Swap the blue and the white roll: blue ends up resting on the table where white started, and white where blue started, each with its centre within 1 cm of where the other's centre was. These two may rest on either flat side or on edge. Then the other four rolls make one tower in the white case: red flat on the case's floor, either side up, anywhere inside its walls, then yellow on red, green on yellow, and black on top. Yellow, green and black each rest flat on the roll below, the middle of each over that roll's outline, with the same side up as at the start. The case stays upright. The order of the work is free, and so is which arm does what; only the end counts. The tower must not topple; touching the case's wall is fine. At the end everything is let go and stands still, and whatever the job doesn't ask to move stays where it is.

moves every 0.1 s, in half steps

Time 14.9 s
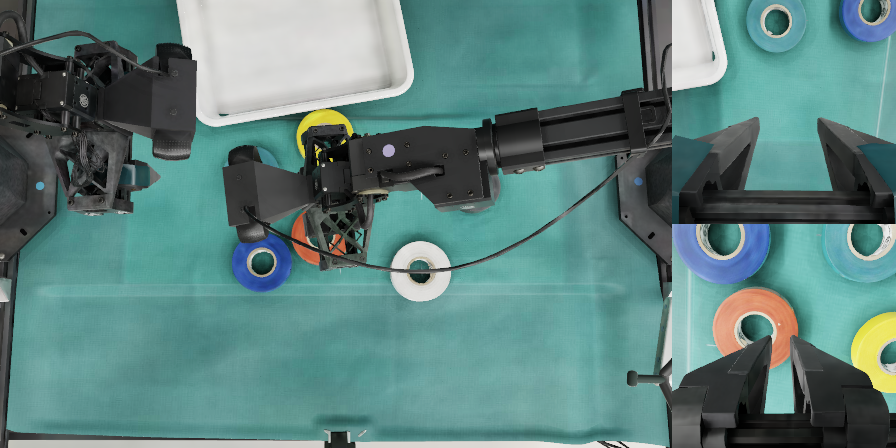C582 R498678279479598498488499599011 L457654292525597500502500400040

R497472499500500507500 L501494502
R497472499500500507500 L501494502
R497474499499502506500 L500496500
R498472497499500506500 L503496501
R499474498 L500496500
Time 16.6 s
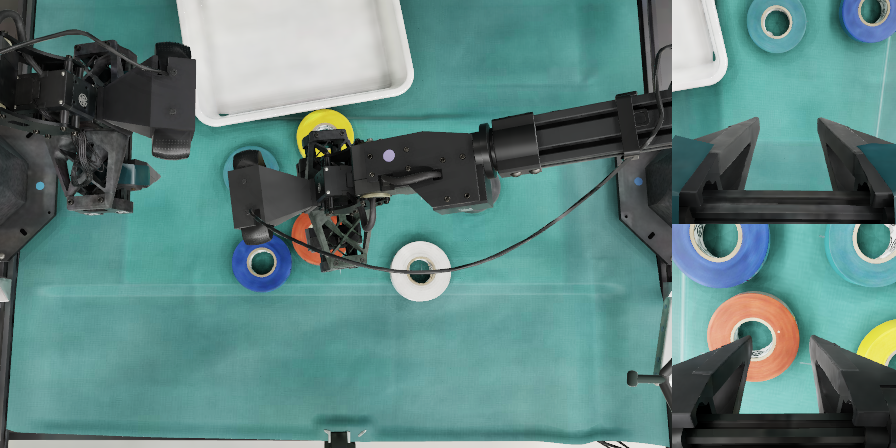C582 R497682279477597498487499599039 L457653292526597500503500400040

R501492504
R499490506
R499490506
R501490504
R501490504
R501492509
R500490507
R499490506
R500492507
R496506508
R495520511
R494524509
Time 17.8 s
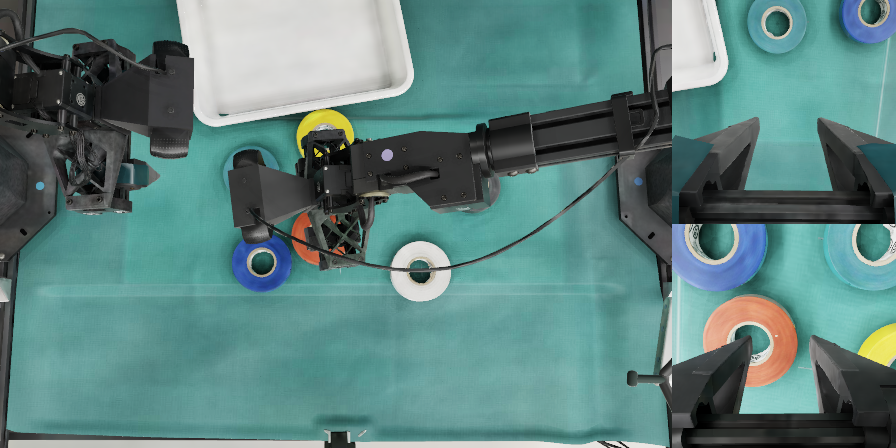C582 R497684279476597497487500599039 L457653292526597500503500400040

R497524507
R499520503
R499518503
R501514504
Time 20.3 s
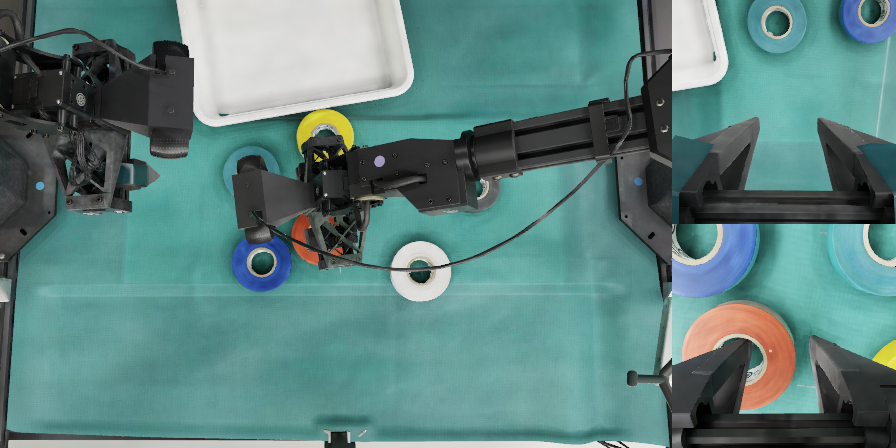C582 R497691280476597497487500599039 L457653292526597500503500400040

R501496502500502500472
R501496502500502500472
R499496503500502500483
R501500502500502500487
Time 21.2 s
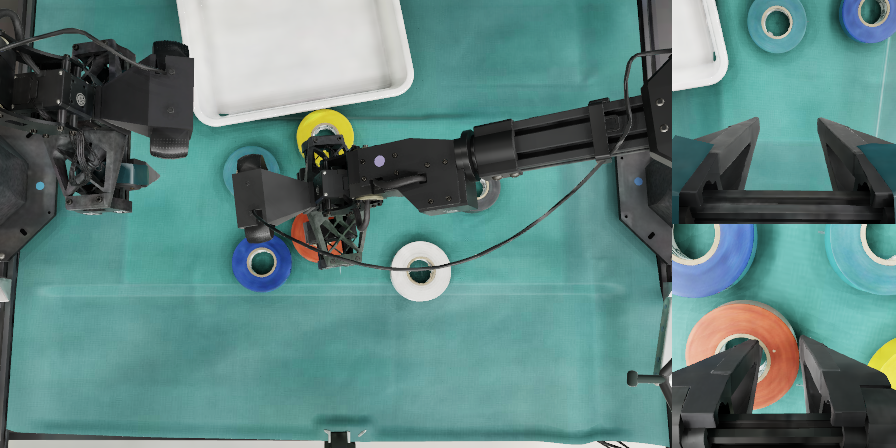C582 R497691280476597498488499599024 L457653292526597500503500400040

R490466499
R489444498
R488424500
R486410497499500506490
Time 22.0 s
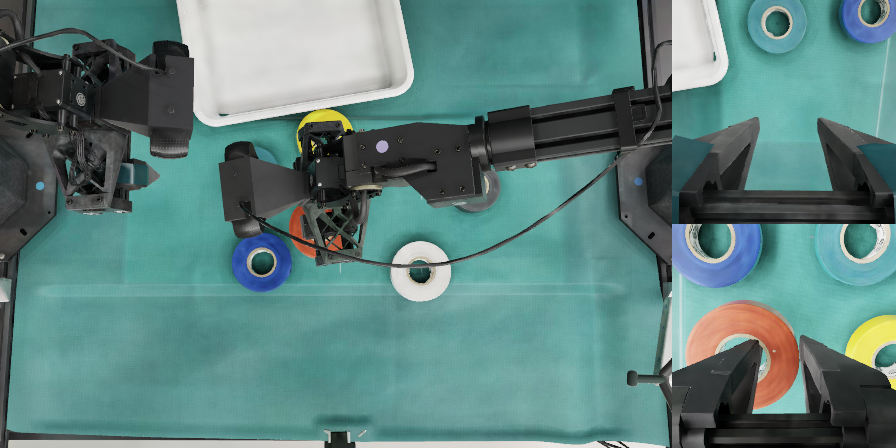C582 R497678280479598498488499599024 L457653292526597500503500400040

R490460499500500507490
R491468497497500507490
R490468499498500508490
R489472498500500507490
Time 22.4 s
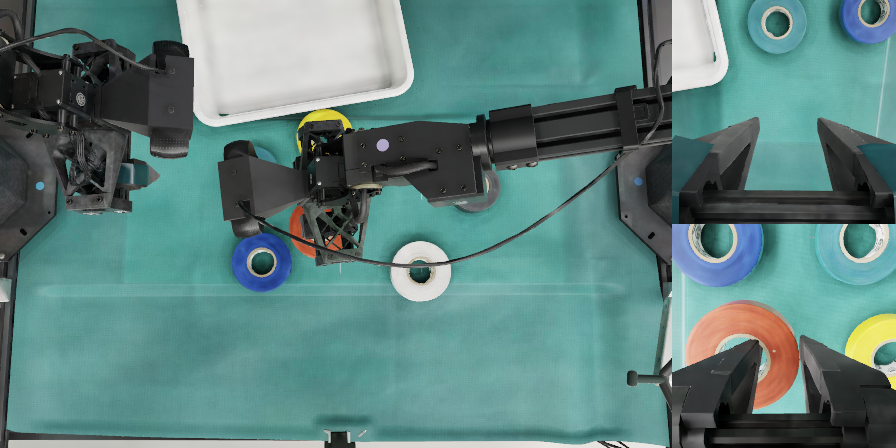C582 R497678280479598498488499599024 L457653292526597500503500400040

R488470500500502507490
R489470498500500507490
R492470498500500507490
R491472497499500506490
R489470495498500508490
R489468498498500508490
R489470498498500508490
R489470498498500508490
R491472497499502506490
R490472499500502507490
R492470498500500507490
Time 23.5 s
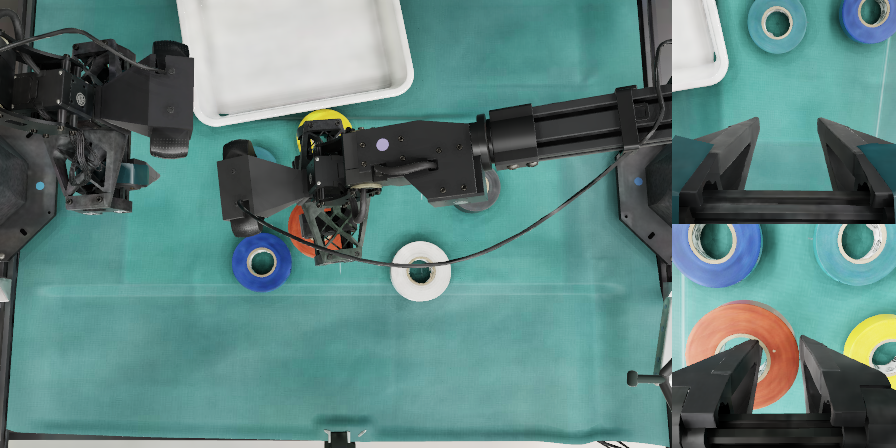C582 R497677280479598498488499599024 L457653292526597500503500400040

R491472501498500508490
R492472496500500507490
R492472498499500506490
R492474498499500506490
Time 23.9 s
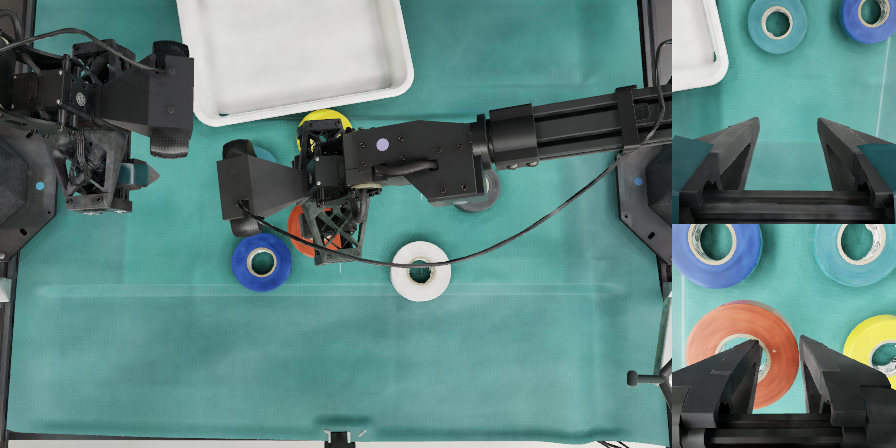C582 R497677280479598498488499599024 L457653292526597500503500400040

R491472497499500506490
R492472498499500506490
R491472497498500508490
R489474495498500508490
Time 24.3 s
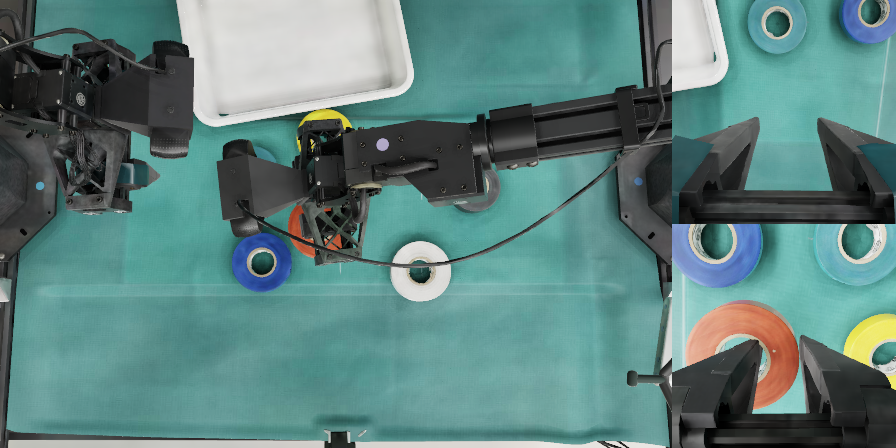C582 R496677280479598498488499599024 L457653292526597500503500400040

R491474497500500507490
R492474498
R492474496499500506490
R492474498499500506490
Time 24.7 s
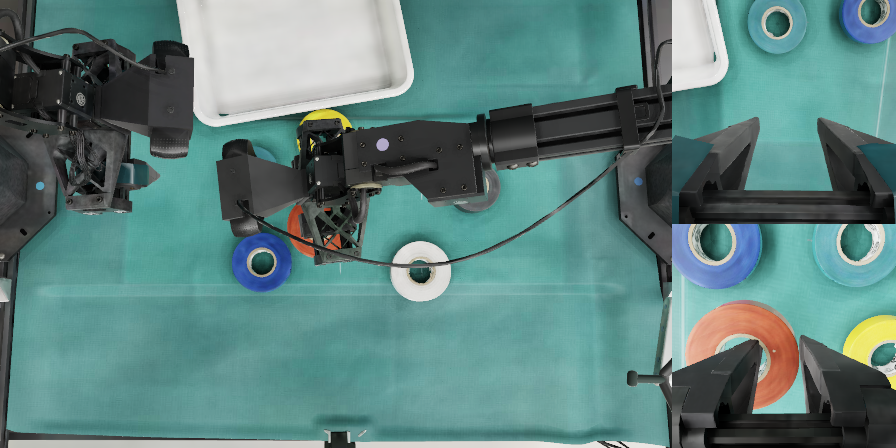C582 R496677280479598498488499599024 L457653292526597500503500400040

R492474496499500506490
R491472497500500507490
R492472496498500508490
R491474497499500506490
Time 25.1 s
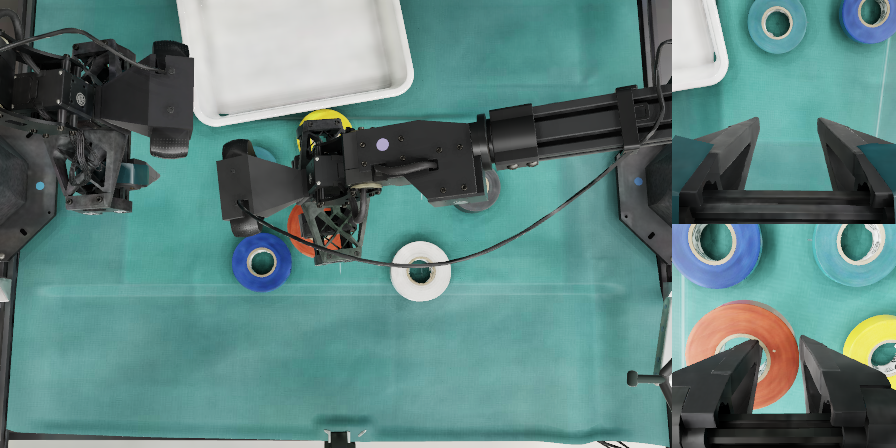C582 R496677280479598498488499599024 L457653292526597500503500400040

R492472496499500506490
R493474497499500506490
R491472497498500508490
R491472497498500508490
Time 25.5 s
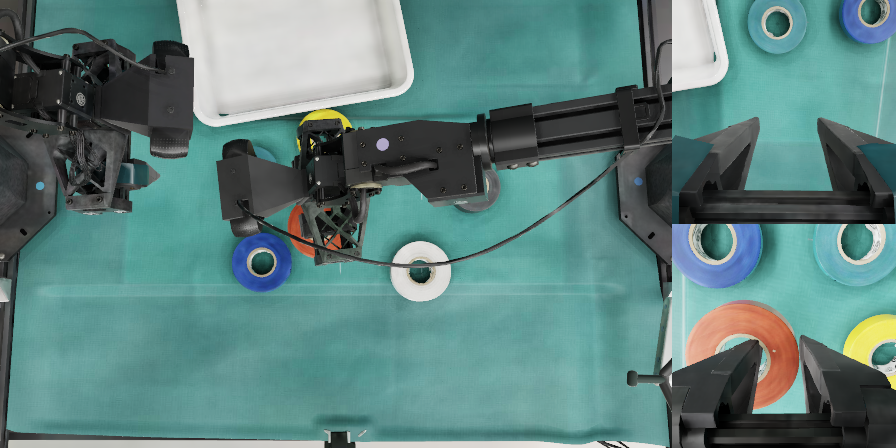C582 R496677280479598498488499599024 L457653292526597500503500400040

R492474498499500506490
R493474500499500506490
R492476498499500506490
R492474498499500506490
R493474497499500506490
R493476519500504507490
R494474538500506507490
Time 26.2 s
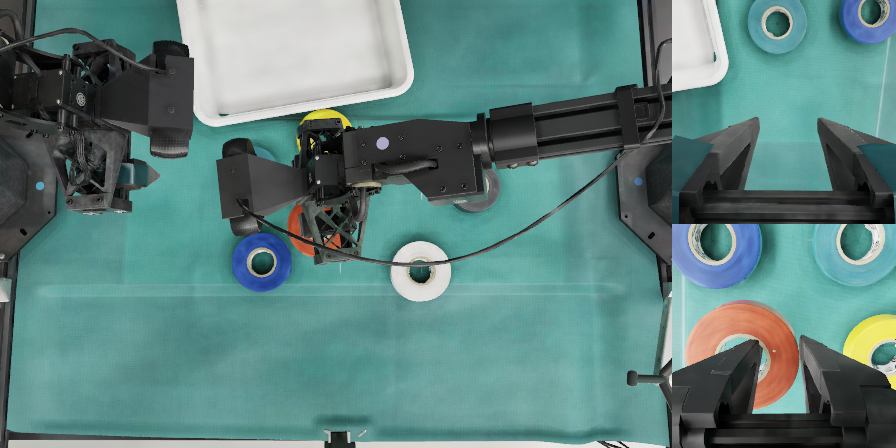C582 R496677281479598498489499599024 L457653292526597500503500400040

R497474564500512507490
R502478580499514506490
R505480585499516506490
R505484585501518504490
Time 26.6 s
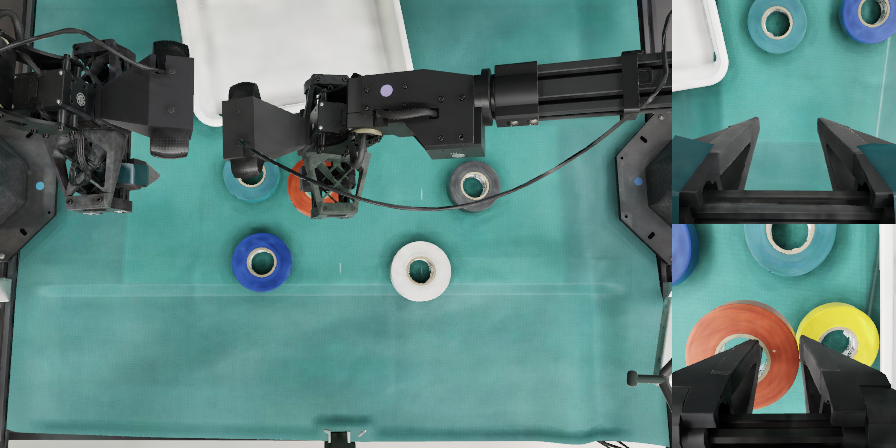C582 R497677295478598500498499600024 L457653292526597500503500400040

R505480580501518504490
R505480580501518504490
R506482582499518506490
R505482585501520504490
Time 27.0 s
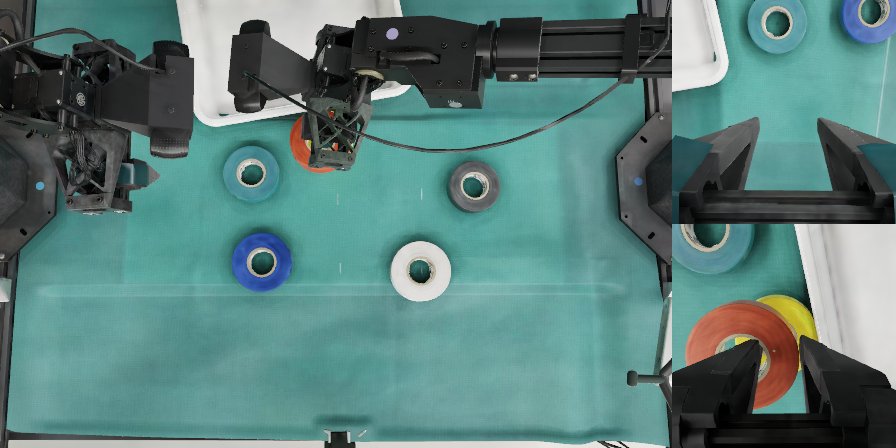C582 R498677309478598503509499600024 L457653292526597500503500400040

R506484582501520504490
R505484580501520504490
R502484583501520504490
R498486585501520504490
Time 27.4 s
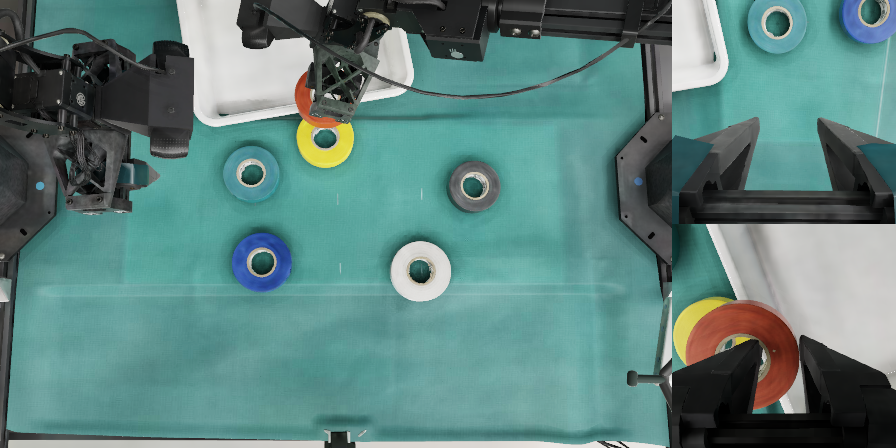C582 R500676323478597505520499598024 L457653292526597500503500400040

R497494583499520503490
R500500584499520503490
R498508580501520504490
R499516579501518504490
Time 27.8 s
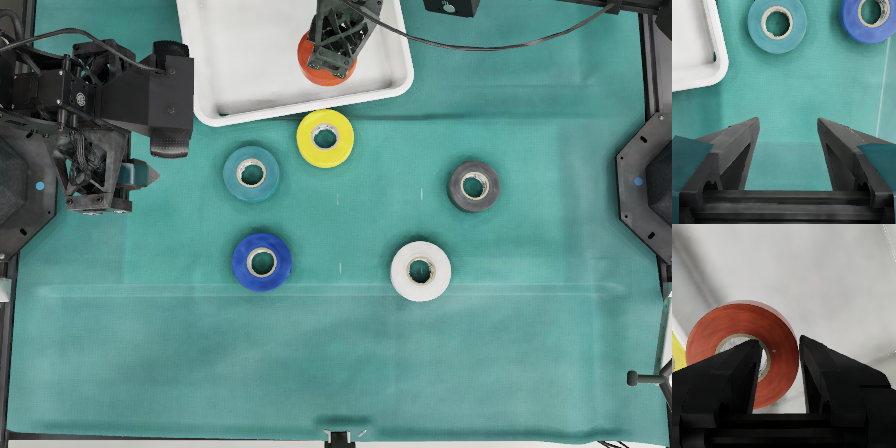C582 R501679337479597508531499595024 L457653292526597500503500400040

R496530563501516504490
R495534547502514503490
R491528530502510503490
R488526515502506503490
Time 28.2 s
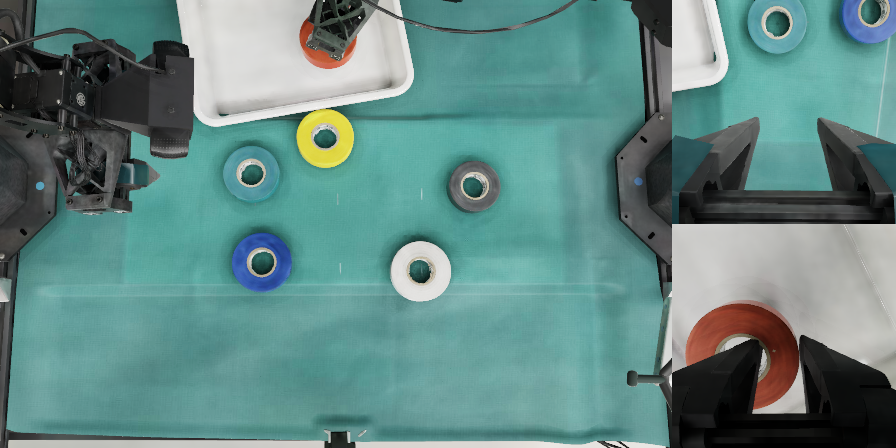C582 R501686345479597509537499593024 L457653292526597500503500400040

R488522508
R494520506
R498518504
R498514501
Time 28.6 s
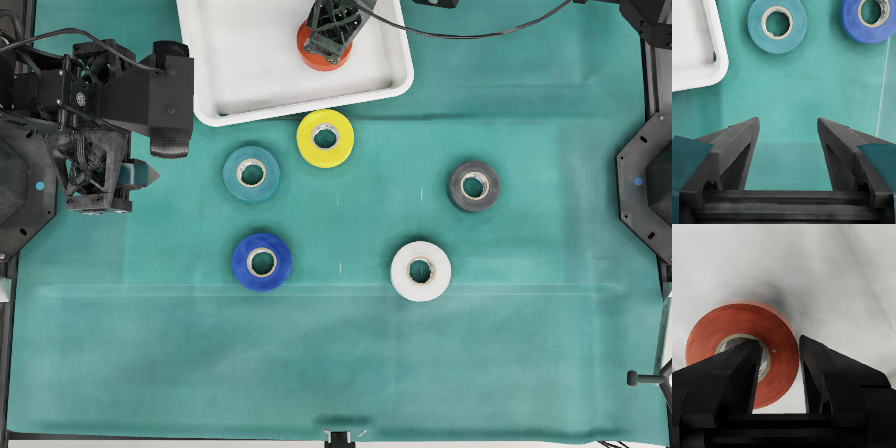C582 R501690345478597510538499593024 L457653292526597500503500400040

R499510503
R499514503
R499512503
R501514502
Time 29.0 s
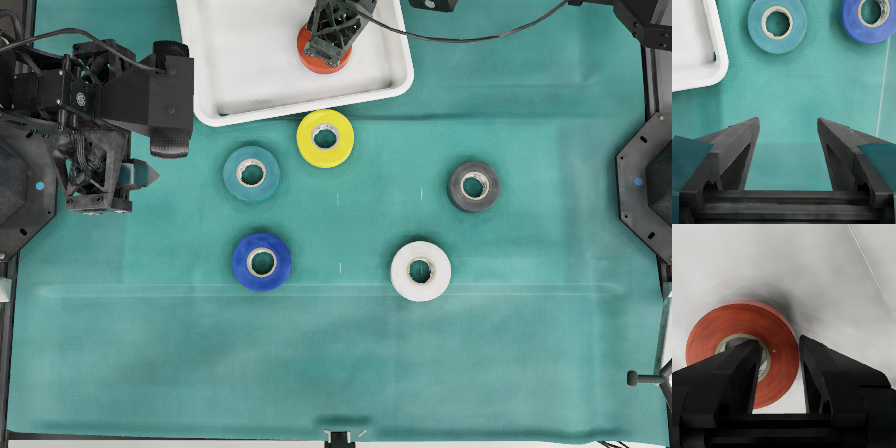C582 R500693345478597510538499593024 L457653292526597500503500400040

R498508501
R500504500
R499498503
R499498503
hold
hold
hold
R499496503
hold
hold
hold
R498496501
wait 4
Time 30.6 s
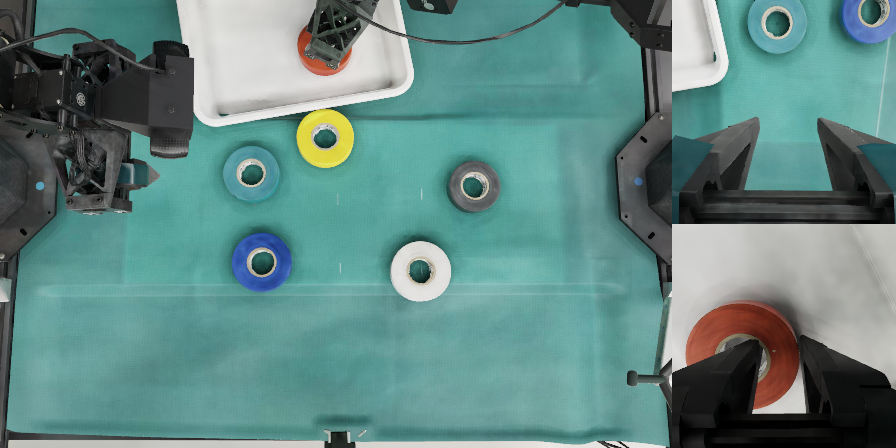C582 R501694346478597510538499592024 L457653292526597500503500400040

R500498500500500500516
R500498500500500500516
R498496501500500500513
hold
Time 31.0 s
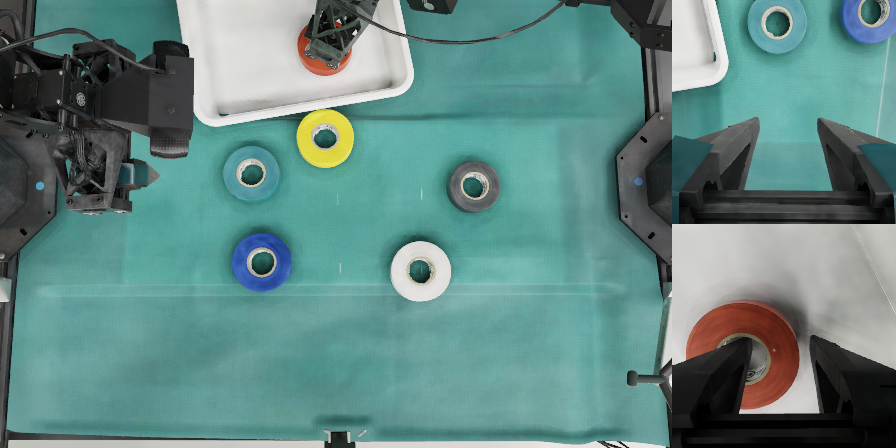C582 R501694346478597510539499592039 L457653292526597500503500400040

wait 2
R497496502
R497498502
R496498501
R492478505
R487460506
R488436503
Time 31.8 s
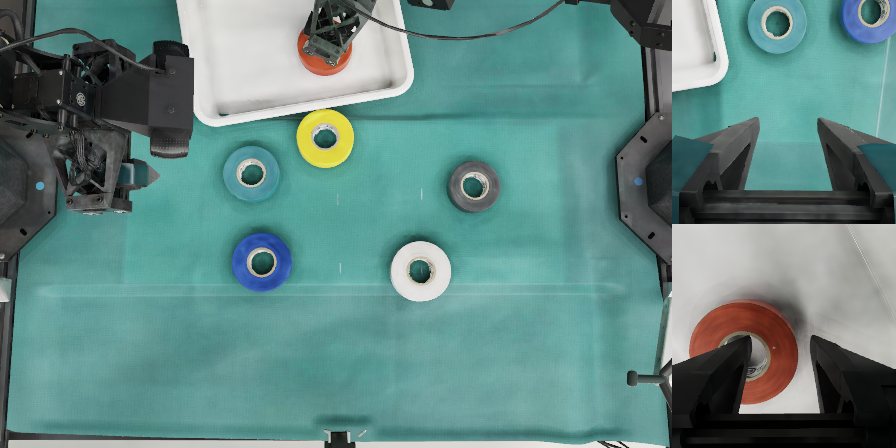C582 R501692346480598509539499592039 L457653292526597500503500400040

R489416502
R493410483501496504500
R491412461503492508500
R489432433502488506500
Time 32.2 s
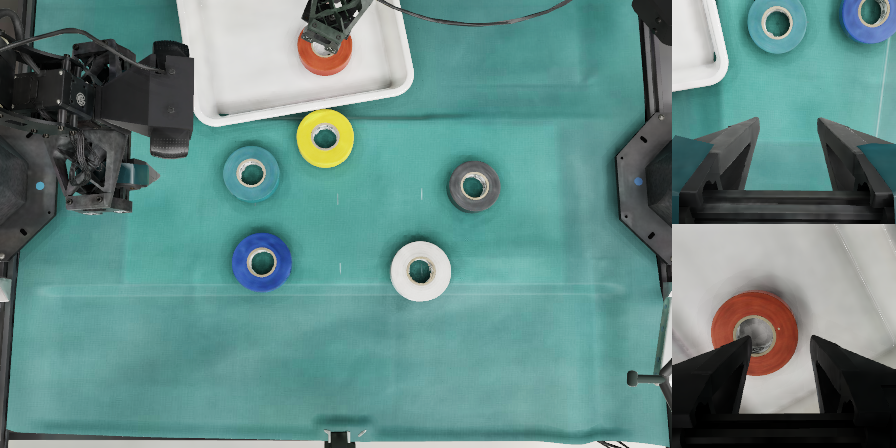C582 R500680344479597509538499593039 L457653292526597500503500400040

R487448415502486503500
R492466400501484502500
R495474401501482502500
R494478403501482502500
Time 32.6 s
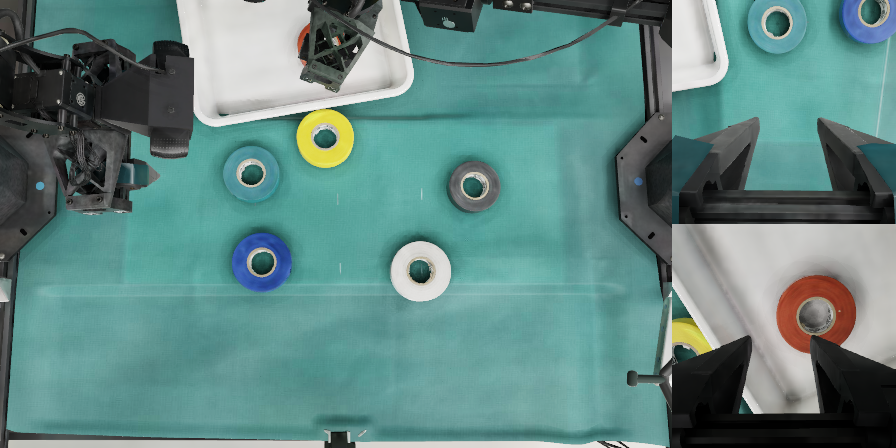C582 R499676329478597507530500595039 L457653292526597500503500400040

R497482408501484502500
R496484407501484502500
R497488404501484502500
R495492405501484502500
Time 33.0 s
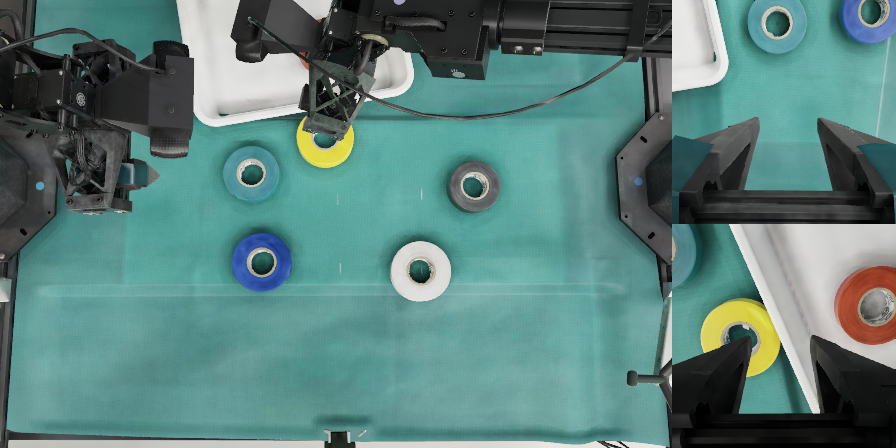C582 R499675314478597505522500597039 L457653292526597500503500400040

R497492416502486503500
R498494432501488502500
R499502451499492503500
R501510461501494502500
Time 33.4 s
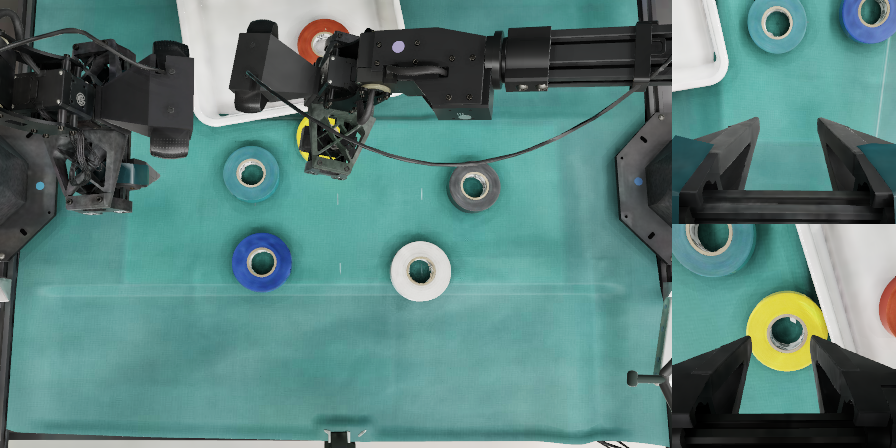C582 R498676304477597504517500599039 L457653292526597500503500400040

R500512467
R500512467501494502500
R502512470500494500500
R500512481
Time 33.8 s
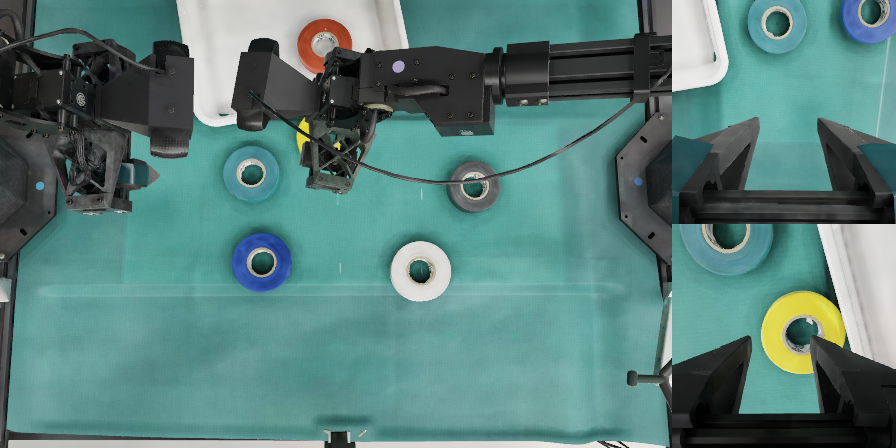C582 R498677301476597504516500599039 L457653292526597500503500400040

R500516486
R501518490
R504526488
R502524489
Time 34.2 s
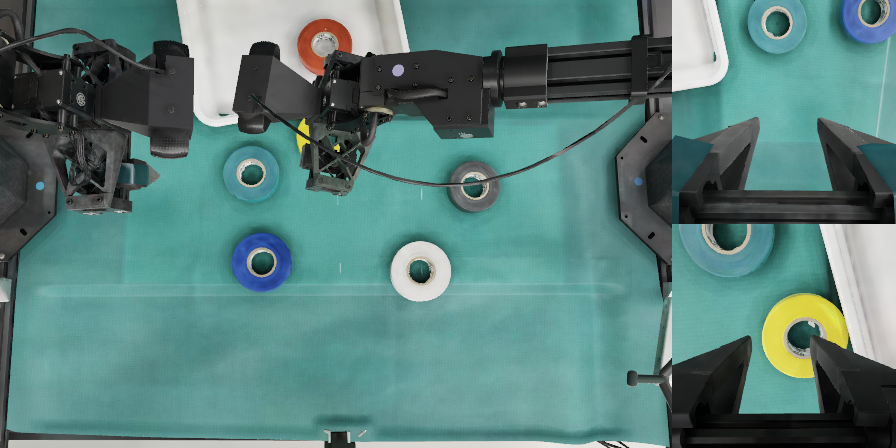C582 R498679301475597504516500599039 L457653292526597500503500400040

R502520489
R504514488
R503512491
R502510489
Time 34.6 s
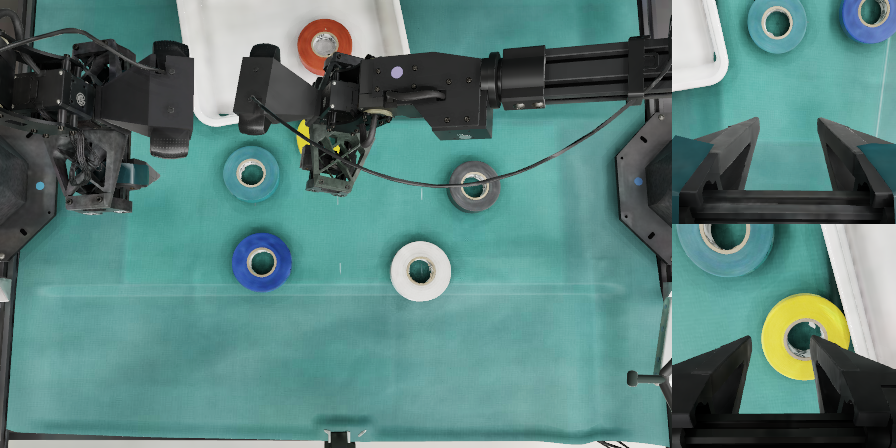C582 R498680301476597504516500599039 L457653292526597500503500400040

R504510488
R502510489
R502508489
R502510489
R503508486
R501508487
R502508489
R501508487
R503508486
R504510488
R502508489
R503508486
R502510489
R501508487
R502508489
R502508489
R502508489
R503506493
R502508492
R502506492
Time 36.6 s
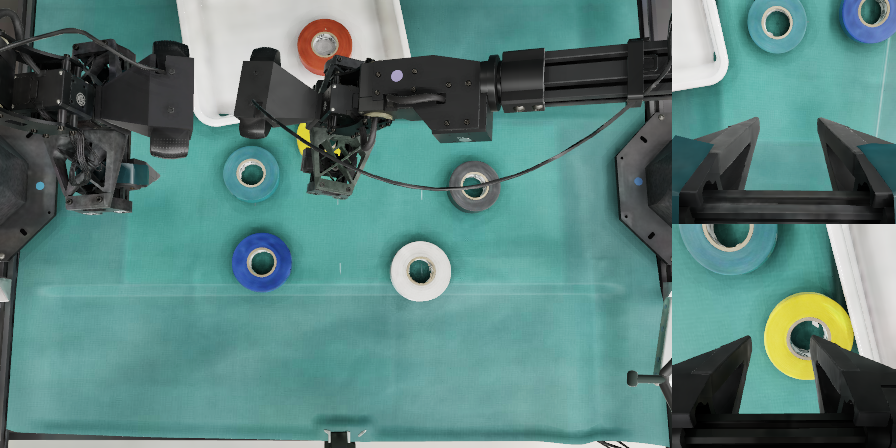C582 R498680300476597504515500599039 L457653292526597500503500400040

R500506493
R502506496
R499502496
R503506498
R502506496
R500522493
R500538488
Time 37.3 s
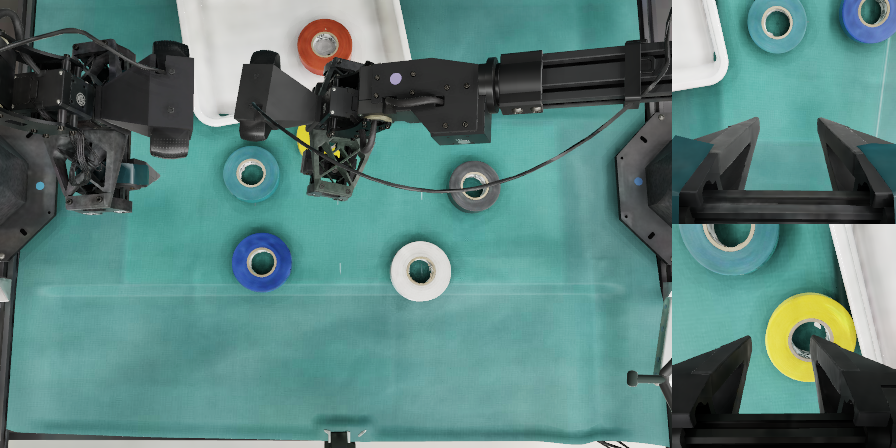C582 R498682300476597504515500599039 L457653292526597500503500400040

R500538488
R503536491
R501530494
R501528494
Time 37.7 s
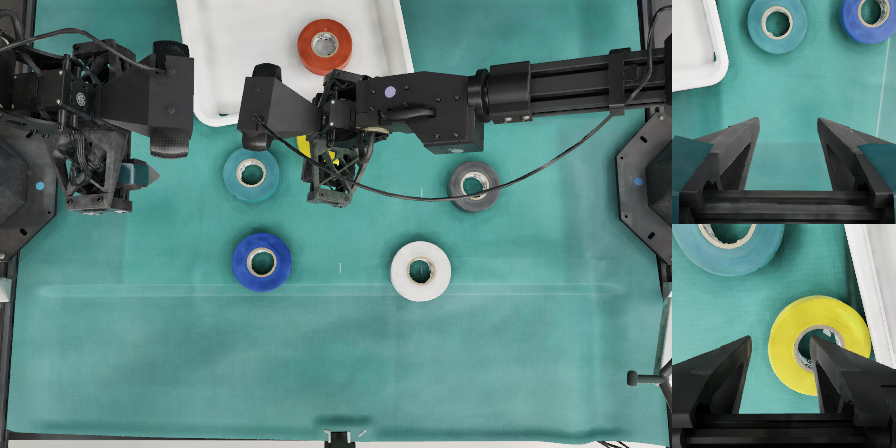C582 R498687299476597504515500599039 L457653292526597500503500400040

R501526494
R501522494
R501520494
R505522497
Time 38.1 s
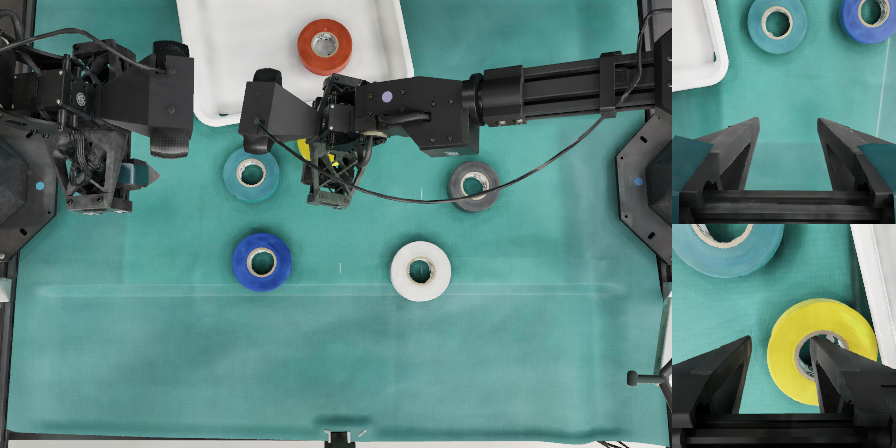C582 R498690299476597504515500599039 L457653292526597500503500400040

R505522497
R504518495
R502512496
R502508496
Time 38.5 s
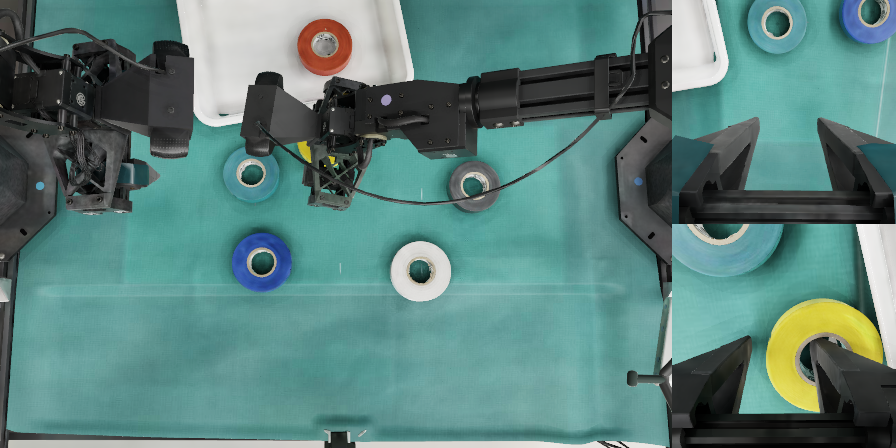C582 R498692299476597504515500599039 L457653292526597500503500400040

R502506496
R501504497
R501504494
R501504497
R502502496
R501502497
hold
R501502497
R502504496
R501502494
hold
R501504497
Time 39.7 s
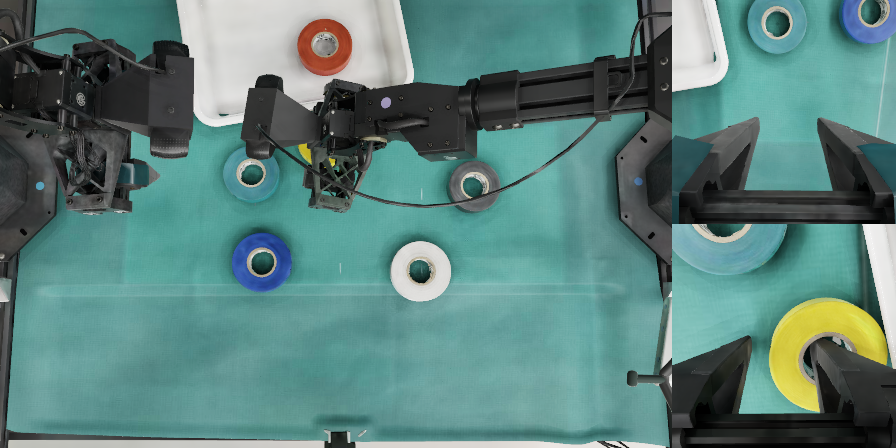C582 R498693298476597504515499599039 L457653292526597500503500400040

hold
hold
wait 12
R501498502500500500471
R500498500500500500471
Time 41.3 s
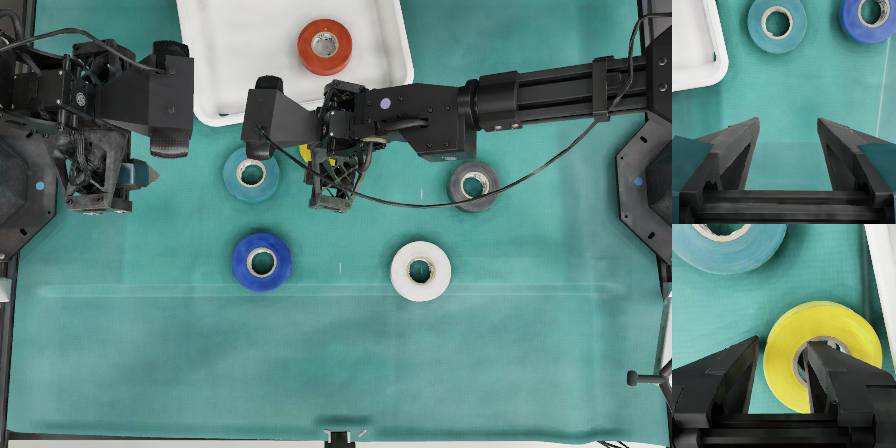C582 R498693298477597504515499599027 L457653292526597500503500400040

R499498498500498500482
R500500500501498502487
R498498501501500502486
R498498501501500502486
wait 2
R502498496
R500492486
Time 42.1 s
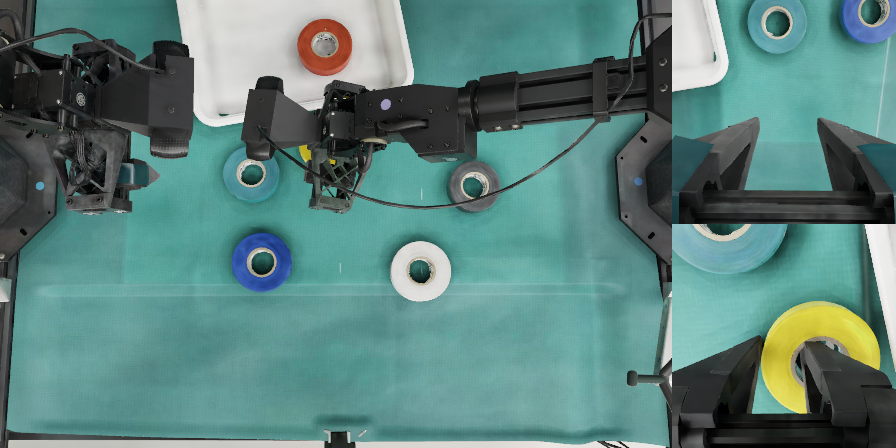C582 R498693298476597505515499599025 L457653292526597500503500400040

R504492481
R504486473
R498476475
R491466482
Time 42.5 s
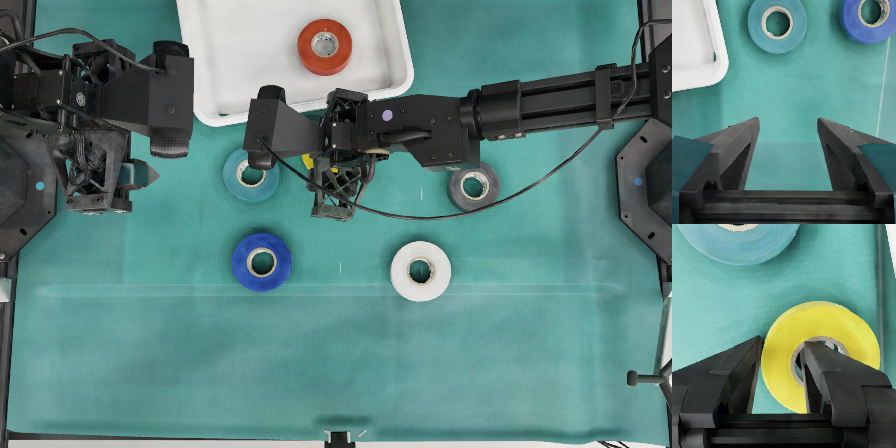C582 R500693296478597505515498599025 L457653292526597500503500400040

R488440493
R484416498
R483398499498500508490
R483398497498500508490
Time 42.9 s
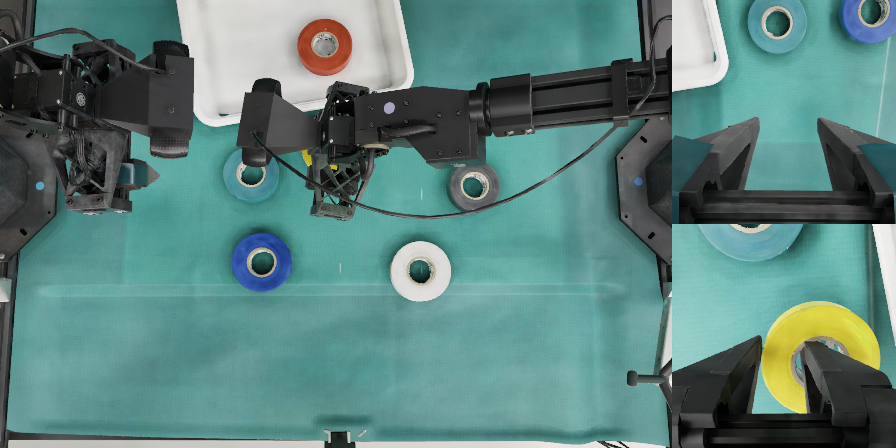C582 R500684295480598505515499599025 L457653292526597500503500400040

R483414497498498508490
R487430502500498507490
R488452500500498507490
R487460502501500509490
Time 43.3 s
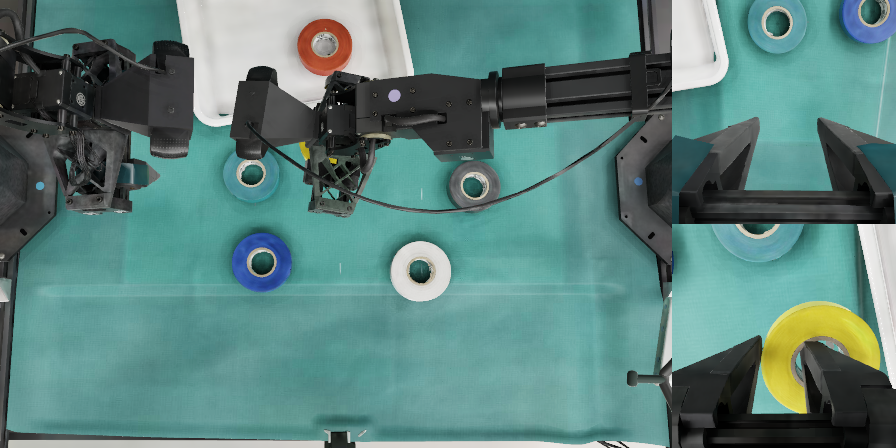C582 R499678295480598504515499599025 L457653292526597500503500400040

R487466502501500509490
R486468500501498509490
R489468498500498507490
R487468499500498507490
R487468502501500509490
R487468502501500509490
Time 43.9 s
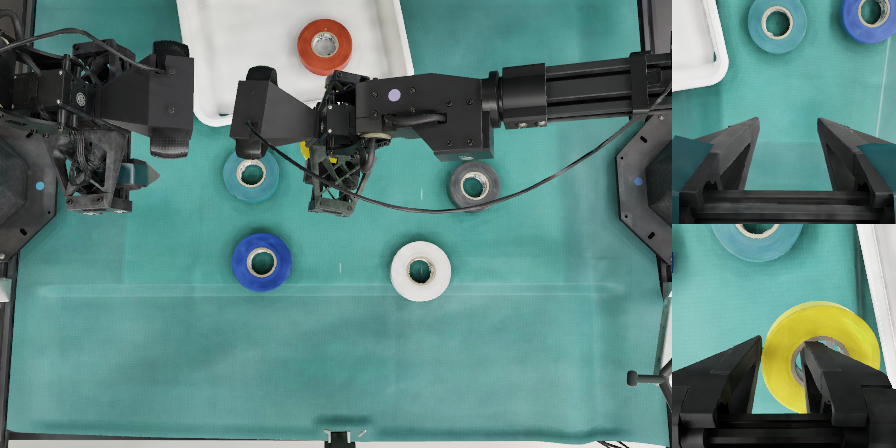C582 R499678295480598504515499599025 L457653292526597500503500400040

R487468499501498509490
R487470499500498507490
R487470499498500508490
R488470500498500508490
R487472499500500507490
R487472502501498509490
R487470499501498509490
R487470499501500509490
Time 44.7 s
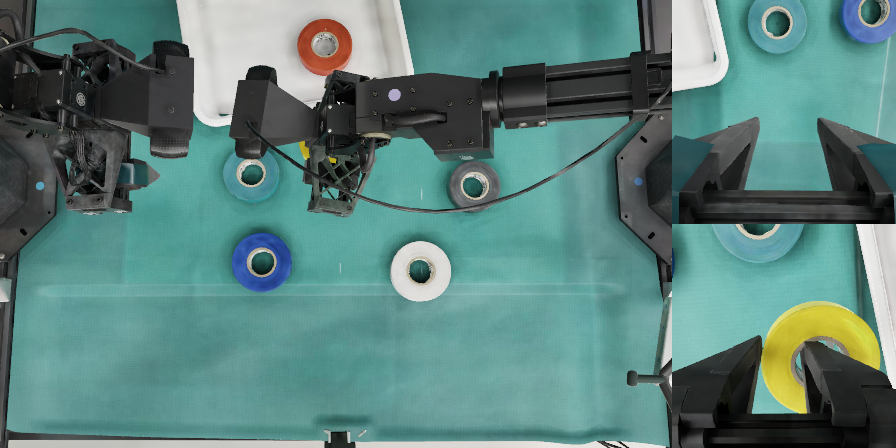C582 R499678295480598504515499599025 L457653292526597500503500400040

R487470499500500507490
R488472500500500507490
R488470500500500507490
R488470500500498507490
R487472499500498507490
R486470497499500510490
R487472502499500510490
R486472500501498509490
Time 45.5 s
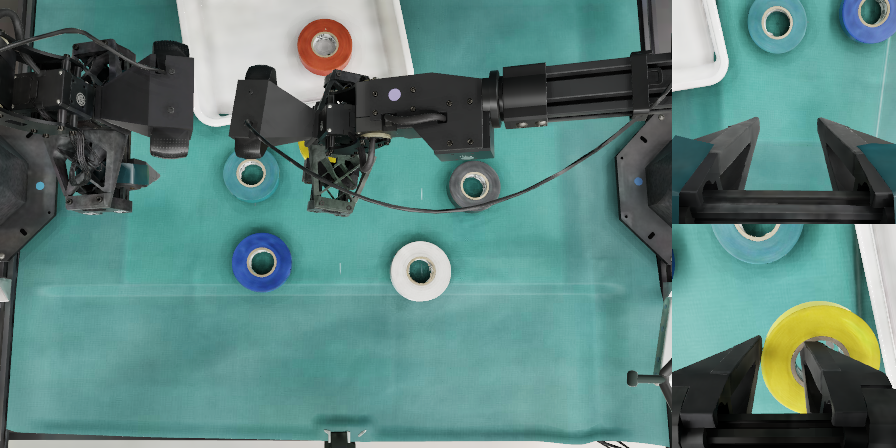C582 R499677295479598504515499599025 L457653292526597500503500400040

R490472499500498507490
R490472499500500507490
R489472498500498507490
R490474499500498507490
R490474499500500507490
R490472499500500507490
R490476499500498507490
R491474501500498507490
R490472499500500507490
R489472502500500507490
R491474501500500507490
R490474499500498507490
R490472499500498507490
R490474499500500507490
R489474517500504507490
R486476530500508507490
R486476555500516507490
R487478578500524507490
